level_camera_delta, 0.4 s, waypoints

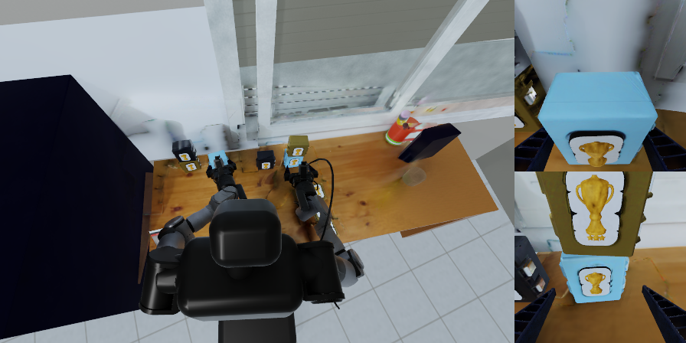R 198 1137 555, -10 34 93, 99 0 11, 102. L -215 1147 589, -31 32 89, 95 2 32, 88. Camera 1242, -1 91 42, 100 1 0

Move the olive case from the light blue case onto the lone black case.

R495412502491511499501 L520456366453503485482
